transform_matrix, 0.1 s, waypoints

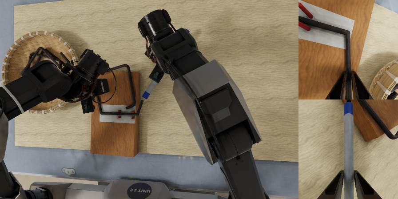R 404 -111 72, 6 16 -98, 56 81 17, 18. L 328 120 78, -1 18 -98, -18 97 18, 8. Camera 297 -206 736, 0 22 -98, -2 -97 -22
right matrix: -0.829 0.556 0.057 0.404 0.557 0.814 0.165 -0.111 0.046 0.168 -0.985 0.072; gripper: 0.018
left matrix: -0.983 -0.183 -0.006 0.328 -0.181 0.967 0.179 0.120 -0.027 0.177 -0.984 0.078; gripper: 0.008

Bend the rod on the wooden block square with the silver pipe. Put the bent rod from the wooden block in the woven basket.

right matrix: -0.742 0.670 0.030 0.388 0.670 0.738 0.083 -0.163 0.033 0.082 -0.996 0.064; gripper: 0.000
left matrix: -0.983 -0.181 -0.010 0.327 -0.180 0.967 0.178 0.120 -0.022 0.177 -0.984 0.090; gripper: 0.000
